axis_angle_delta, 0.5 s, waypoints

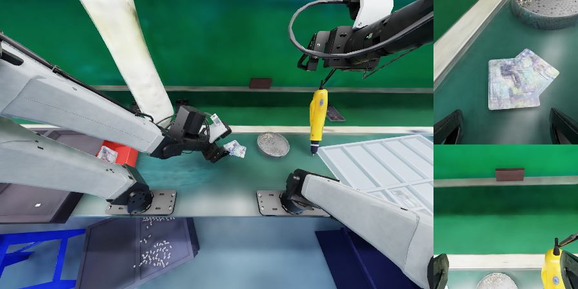R 277 -270 304, 82 2 -57, 2 -100 -2, 98. L 202 -20 41, 38 -69 -62, -88 -47 -1, 76. Camera -87 1 425, 61 0 -80, 0 -100 0

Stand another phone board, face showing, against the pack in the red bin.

right position: 0.0 0.0 0.0
left position: 0.0 -1.9 -1.9; rotation: -0.80 -0.05 0.59 3.8; gripper: 7.6
